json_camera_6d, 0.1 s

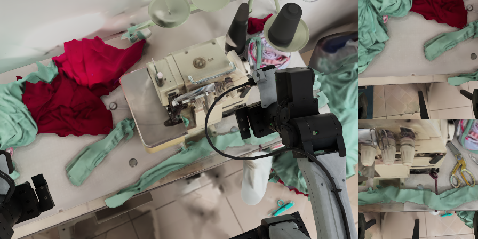R 179 -23 835, -19 -18 97, 94 -32 13, 98. L -318 146 737, -15 -13 98, 94 -32 10, 98. Camera 1059, 0 -33 -94
{"right": {"position": [0.179, -0.023, 0.835], "rotation": [-0.291, -0.929, -0.229, 0.937, -0.325, 0.126], "gripper": 0.098}, "left": {"position": [-0.318, 0.146, 0.737], "rotation": [-0.303, -0.937, -0.172, 0.941, -0.323, 0.098], "gripper": 0.098}}

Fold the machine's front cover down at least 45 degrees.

{"right": {"position": [0.144, -0.016, 0.861], "rotation": [-0.187, -0.795, -0.577, 0.945, -0.306, 0.116], "gripper": 0.098}, "left": {"position": [-0.318, 0.146, 0.737], "rotation": [-0.303, -0.937, -0.172, 0.941, -0.323, 0.098], "gripper": 0.098}}
